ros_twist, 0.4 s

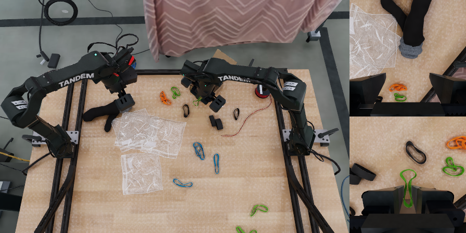R 201 -81 74, 7 9 -99, 67 73 11, 12. L 195 224 143, 11 -12 -99, 89 45 4, 79. Camera -276 23 1043, 38 0 -92, -1 -100 0

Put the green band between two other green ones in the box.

right_twist: {linear: {x: 0.152, y: -0.014, z: 0.005}, angular: {x: 0.06, y: -0.06, z: -0.20}}
right_gripper: {position: 0.000}
left_twist: {linear: {x: 0.000, y: 0.000, z: 0.000}, angular: {x: 0.00, y: 0.00, z: 0.00}}
left_gripper: {position: 0.080}
